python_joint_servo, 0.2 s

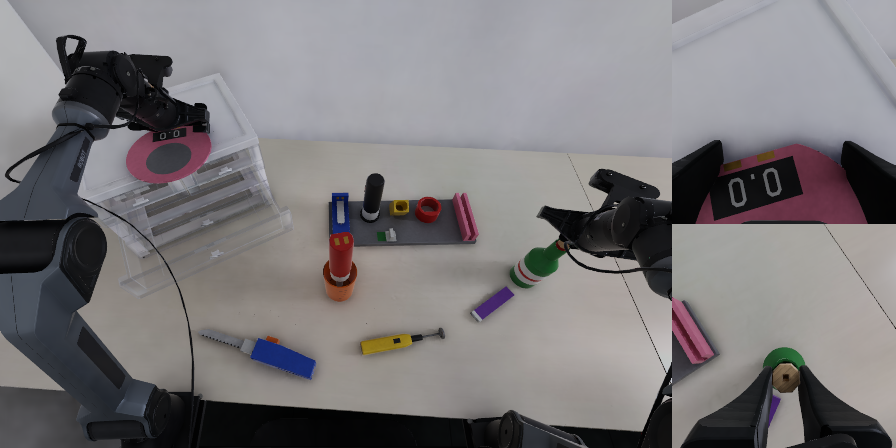R joints -24 81 -60 -8 45 17, 326 -419 195, 43 -25 -87, -50 -87 1, 19. L joints 3 112 -110 -2 62 5, 505 345 247, 51 3 -86, 4 -100 -1, 94. Camera 3 -2 709, 53 3 -85, 7 -100 1
right.servo_j([-0.424, 1.411, -1.042, -0.148, 0.780, 0.302])
right.gripper.move(0.019)
left.servo_j([0.045, 1.954, -1.912, -0.033, 1.077, 0.090])
left.gripper.move(0.094)

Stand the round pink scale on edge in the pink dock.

right.servo_j([-0.423, 1.410, -1.041, -0.142, 0.782, 0.303])
right.gripper.move(0.000)
left.servo_j([0.046, 1.928, -1.909, -0.037, 1.064, 0.090])
